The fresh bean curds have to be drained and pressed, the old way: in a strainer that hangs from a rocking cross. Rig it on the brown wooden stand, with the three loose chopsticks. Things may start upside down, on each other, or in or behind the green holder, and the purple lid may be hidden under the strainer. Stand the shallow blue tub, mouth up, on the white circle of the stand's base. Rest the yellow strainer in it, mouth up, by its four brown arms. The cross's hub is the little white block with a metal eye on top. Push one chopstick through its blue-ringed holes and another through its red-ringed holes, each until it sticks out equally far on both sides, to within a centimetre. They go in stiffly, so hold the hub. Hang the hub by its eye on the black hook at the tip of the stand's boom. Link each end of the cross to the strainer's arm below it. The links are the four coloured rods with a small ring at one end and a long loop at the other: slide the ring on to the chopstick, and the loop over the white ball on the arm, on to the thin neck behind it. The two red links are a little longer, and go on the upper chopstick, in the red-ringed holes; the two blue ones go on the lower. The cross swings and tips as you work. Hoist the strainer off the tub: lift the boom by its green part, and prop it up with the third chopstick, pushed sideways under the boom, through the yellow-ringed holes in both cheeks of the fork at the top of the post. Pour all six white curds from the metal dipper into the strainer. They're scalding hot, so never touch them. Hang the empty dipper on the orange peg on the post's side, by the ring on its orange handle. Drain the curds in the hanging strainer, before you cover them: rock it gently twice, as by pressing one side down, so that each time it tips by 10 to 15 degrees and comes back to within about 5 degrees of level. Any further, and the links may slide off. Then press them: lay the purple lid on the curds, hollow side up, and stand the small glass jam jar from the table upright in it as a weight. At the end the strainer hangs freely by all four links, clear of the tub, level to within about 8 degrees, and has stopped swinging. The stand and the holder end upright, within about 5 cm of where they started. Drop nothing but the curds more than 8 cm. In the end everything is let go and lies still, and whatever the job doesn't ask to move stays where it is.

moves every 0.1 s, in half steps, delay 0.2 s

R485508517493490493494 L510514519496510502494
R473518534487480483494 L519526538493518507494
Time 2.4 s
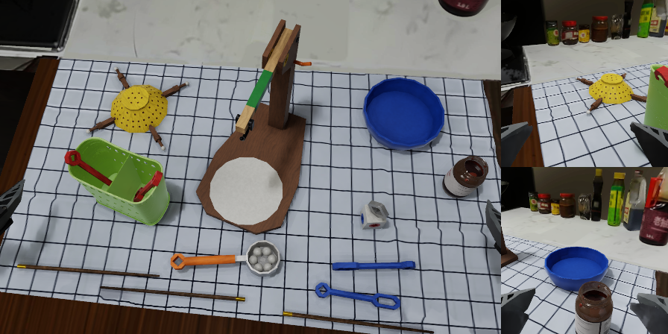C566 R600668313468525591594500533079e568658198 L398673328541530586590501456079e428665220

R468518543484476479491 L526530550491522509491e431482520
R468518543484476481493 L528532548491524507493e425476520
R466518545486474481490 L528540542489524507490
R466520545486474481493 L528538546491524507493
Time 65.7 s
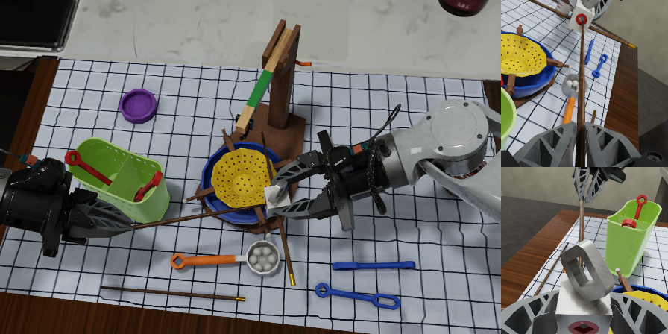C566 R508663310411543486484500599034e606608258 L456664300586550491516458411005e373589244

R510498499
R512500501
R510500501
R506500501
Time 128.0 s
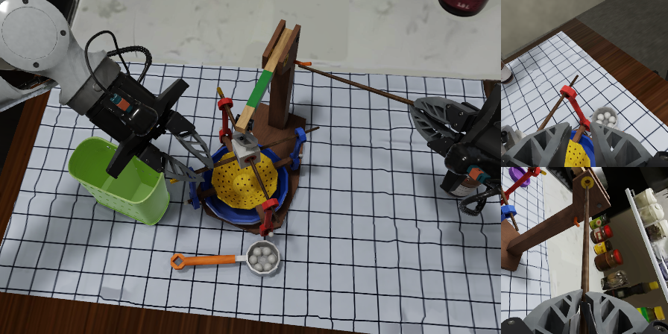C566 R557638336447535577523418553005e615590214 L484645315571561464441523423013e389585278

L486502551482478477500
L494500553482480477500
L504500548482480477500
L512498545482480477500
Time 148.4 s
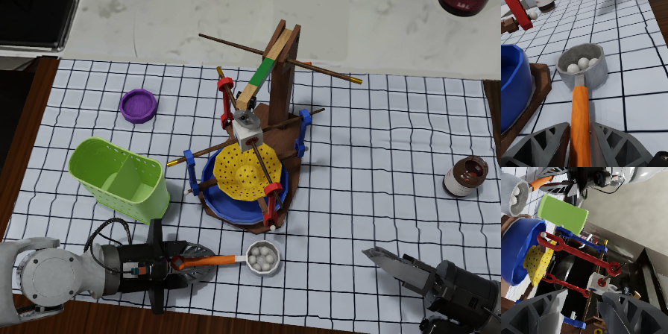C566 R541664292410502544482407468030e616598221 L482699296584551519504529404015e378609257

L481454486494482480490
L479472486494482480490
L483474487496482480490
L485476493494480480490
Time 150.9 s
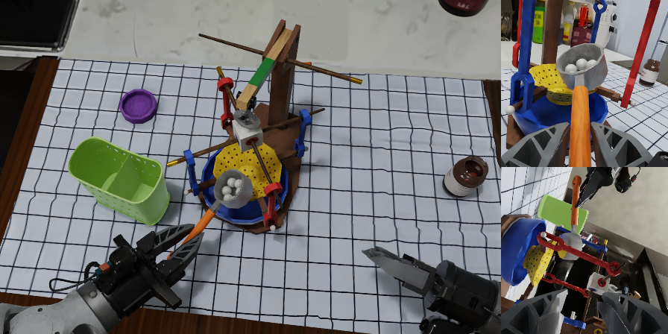C566 R541664292410502544482407468030e616598221 L479679305572521566570481431015e376610252

L541486537483488491490
L540484527483490483490
L541486515480494478490
L534488503480496472490
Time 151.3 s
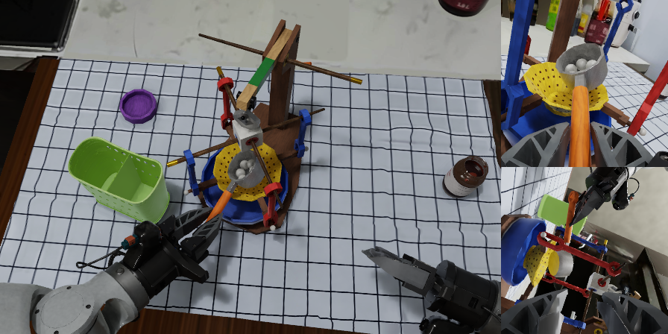C566 R541664292410502544482407468030e616598221 L487678312566528570575467442015e379613258

L528488498481498469490e504518498
L520496494482500471490e501518492
L514498497484498471490
L508500499492498483490
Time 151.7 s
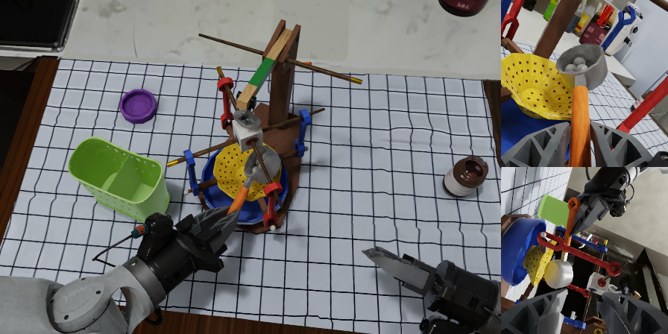C566 R541664292410502544482407468030e616598221 L494676311570525567566443451015e381616261

L508500499491500483490
L508498499486500475490
L504498502486498475490
L502502502488498477490
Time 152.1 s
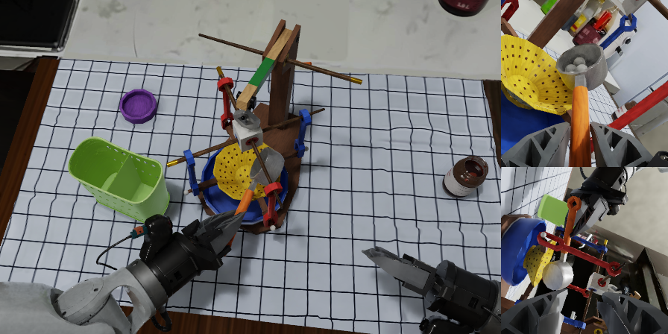C566 R541664292410502544482407468030e616598221 L496676310574519565555428458015e382619261

L500500504490498477490
L498502504488498477490e501518484
L496502504490498479490e500518482
L496502504490498481490
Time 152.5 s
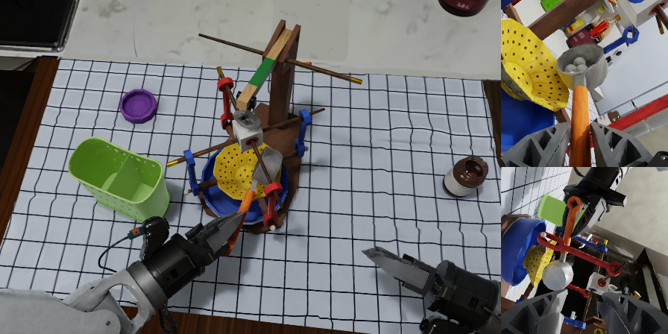C566 R541664292410502544482407468030e616598221 L497676310576512564541415467015e383621261

L498502504490498481490
L498500502490498481490
L498500502490498481490
L498498502492498481490
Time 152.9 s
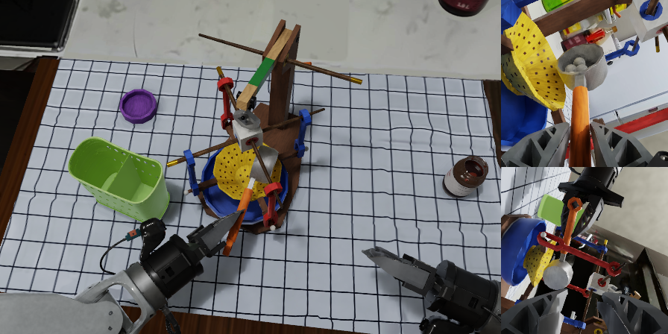C566 R541664292410502544482407468030e616598221 L496676311576505565528407475015e383624258

L498498500492498481490
L498498500492498481490
L498498502492498479490
L498498502490498477490
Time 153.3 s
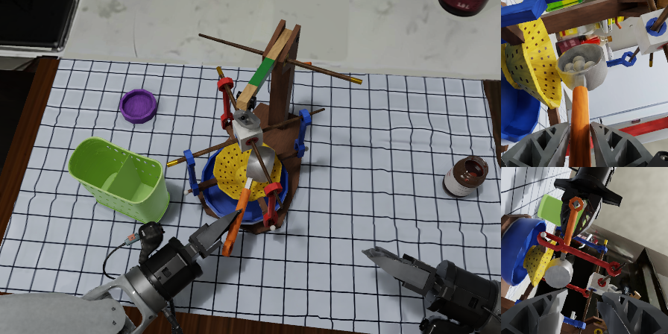C566 R541664292410502544482407468030e616598221 L496675310575499566514403482015e384627258

L498500502490498475490
L498498504492496475490
L498502504495498486490e505518488
Le499508488
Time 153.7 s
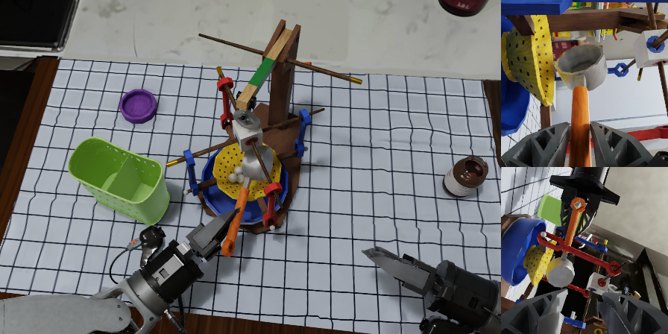C566 R541664292410502544482407468030e616598221 L495674311573490567496401489015e386631257

hold
hold
hold
hold
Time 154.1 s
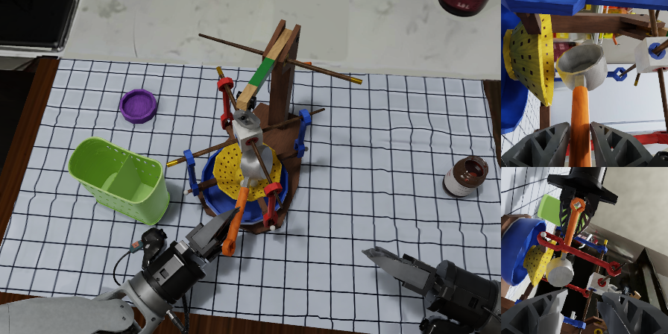C566 R541664292410502544482407468030e616598221 L495675311572488568492401491015e386633255

hold
hold
hold
hold
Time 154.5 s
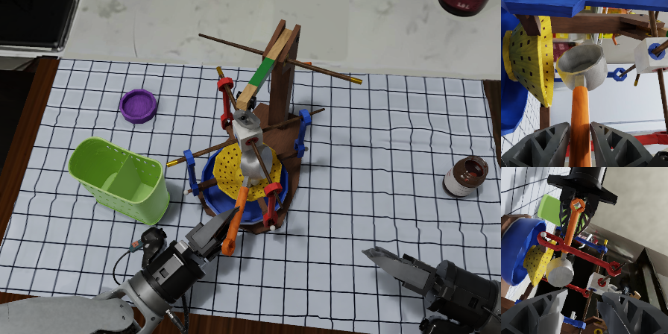C566 R541664292410502544482407468030e616598221 L495674311573488568492401491015e386632255

R472502498 L486494475510498505490
R441504495 L472490452519498510490
R425504490 L469492438517498513490
R425504490 L469490440519496512490
R425504490 L471490438519496510490
R425502488 L471492438517496511490
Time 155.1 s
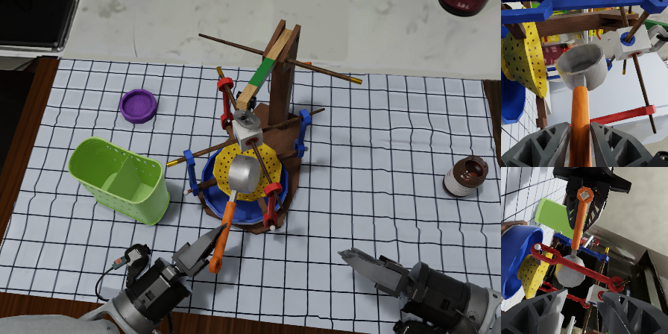C566 R530665292411503545481407468030e616601222 L489672302572484567501403476015e383630252

R425502488 L469492438519496510490
R425502490 L469490440519494510490e487488463
R425502490 L483498465509496507490e491494469
R425502490 L493500491
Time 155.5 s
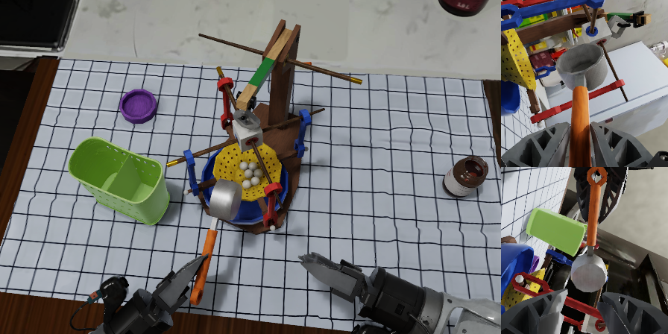C566 R516666290411503545481407468030e615608225 L483670290572479567510408461015e381627247

R431502490 L500494500
R443500491 L502496500
R453500492
R471498494e492524497
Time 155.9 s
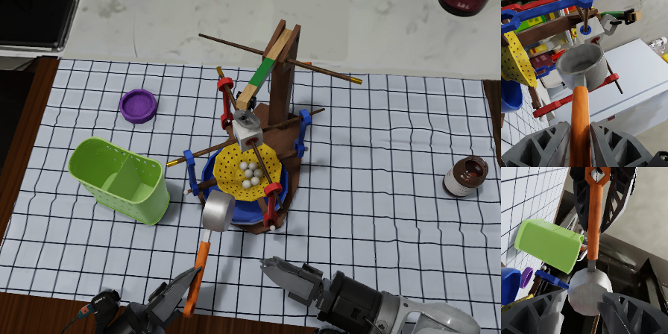C566 R502667289411503545481407468030e613616229 L481670287571480567512409460015e379626244

R476498496e492522495
R478502496 Le499502486
R475500494 Le499502484
R480500498
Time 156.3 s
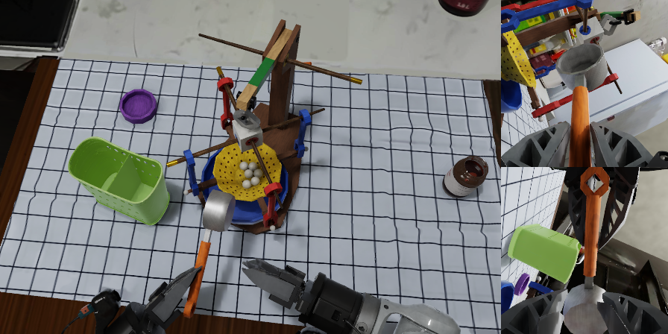C566 R496668289410503544481407468030e611620229 L482670287571480567512409460015e379626244

R482498498
R484500495
R486500495
R486500495
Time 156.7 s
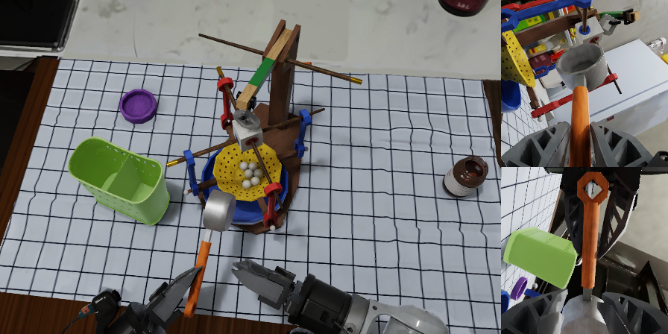C566 R493668289410503544482407468030e610623230 L482670287571480567512409460015e379626242

R486500497
R490498497
R494498497 Le499502486
R496500498 Le499502486
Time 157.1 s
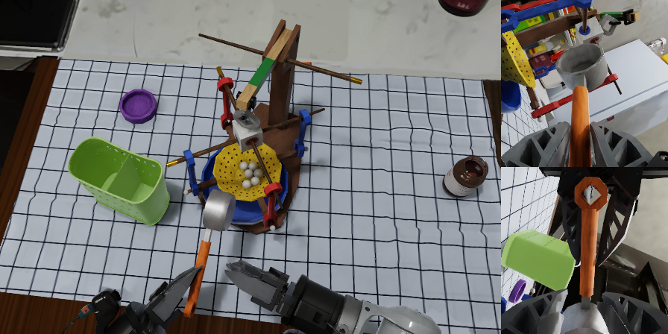C566 R491668288410502544482407468030e609625231 L481670287571480567512409460015e379626242

hold
hold
hold
hold
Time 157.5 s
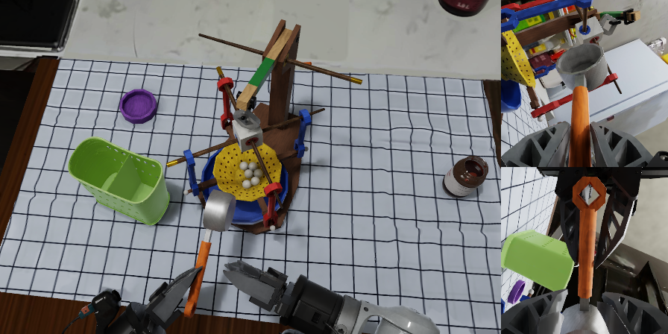C566 R490668288410502544482407468030e609625231 L482670287571480567512409460015e379626240

hold
hold
hold
hold
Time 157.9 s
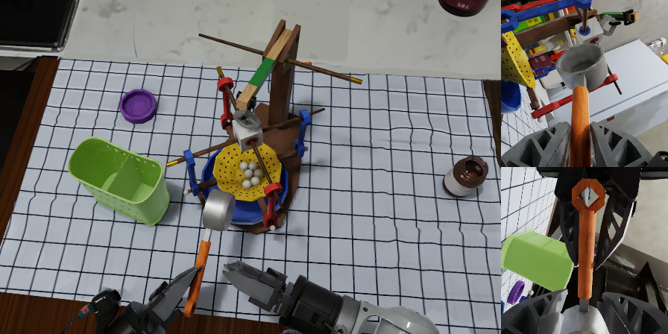C566 R490668288410502544482407468030e609625231 L481670287571480567512409460015e379626240

R486500505500498502500
R473498512
R481496512
R483496511
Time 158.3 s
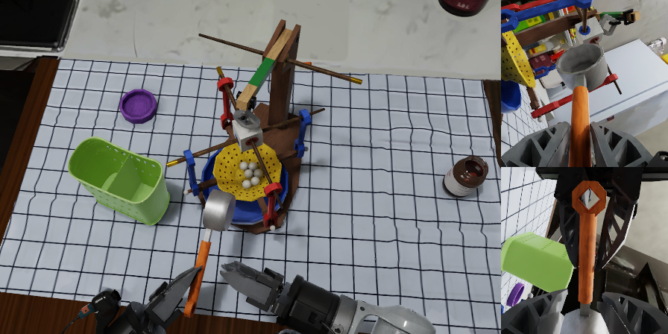C566 R488668288410502543483407468030e608627232 L481670287571480567512409460015e379626240

R481500514
R481496512
R489496509
R491496509
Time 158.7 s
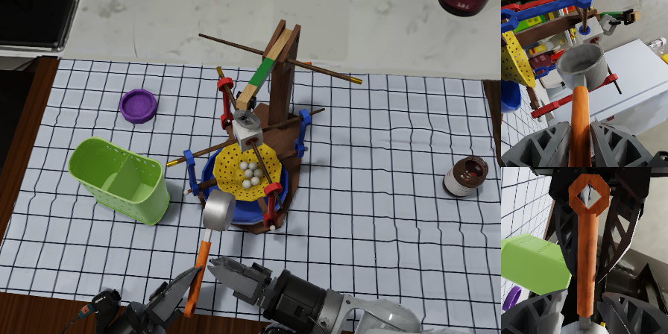C566 R484668290410502543483407468030e606630234 L481670287571480567512409460015e379626240

R491498509
R491498507
R491498507
R491498509
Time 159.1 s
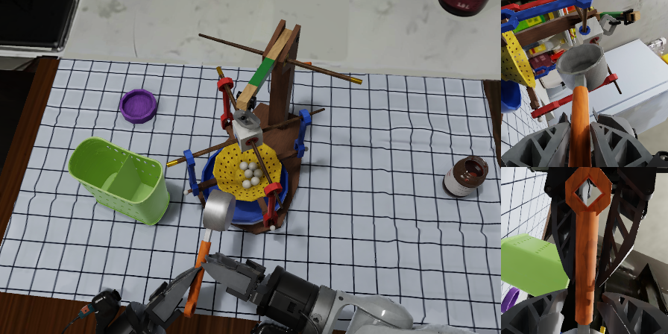C566 R482668291410502543483407468030e605632235 L481670287571480567512409460015e379626240

R491498509
R495498506
R498496504
R500498504500500502471
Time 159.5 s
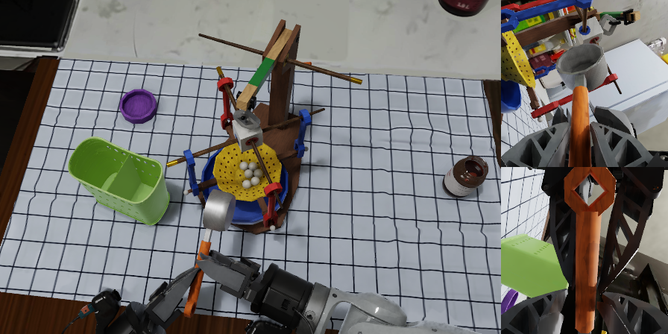C566 R480668292410501543483407468030e604633236 L481670287571480567512409460015e379626240

R500498502500500502471
R500498502500500500485
R500498502500500500487
R500498502500500500487
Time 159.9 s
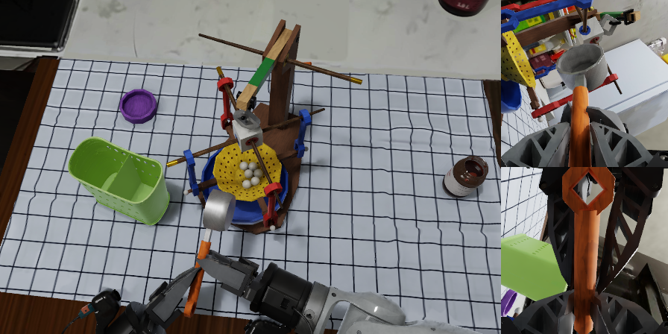C566 R480668293410501543484407468014e604634236 L481670287571480567512409460015e379626240

R500498502500500500487
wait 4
L500500498500500500518
L500500498500500500518
L500502500500500500514
hold
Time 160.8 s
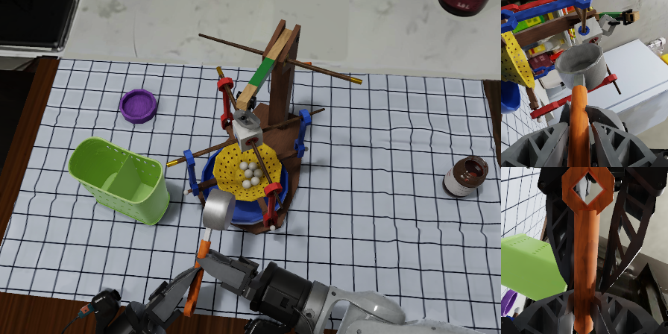C566 R480668293410501543484407468014e604634236 L481669287571479567512409460024e379626240

hold
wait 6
L478506480
L459512461
L450510476495500508500
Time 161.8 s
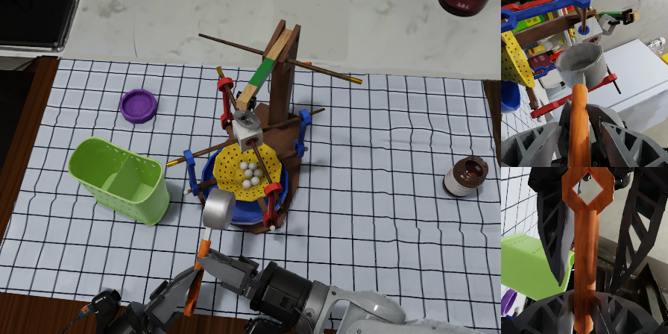C566 R480668293410501543484407468014e604634236 L481669287571479567511409459031e379625240

L452500500491500515500
R525504484504494498490 L462480529490500521500
R547508468508490495490 L470470549488502525500
R559514465507490491490 L475460558490502523500
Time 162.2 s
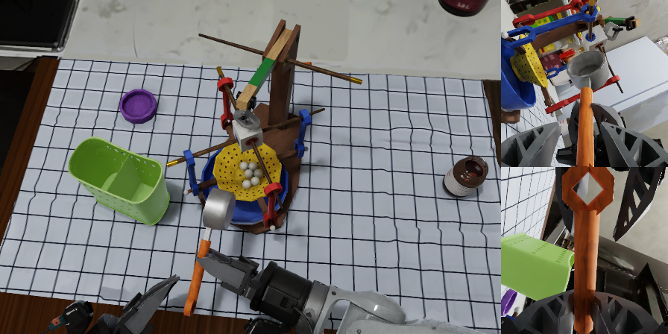C566 R481667292409500542484407467014e605632236 L471671284572488568519409464031e376616239

R557512461505488494490 L475462560490500523500
R559512465503488494490 L475464562490500525500
R562516469501490492490 L475464562490502525500
R567514480496492494490 L477466564492502525500
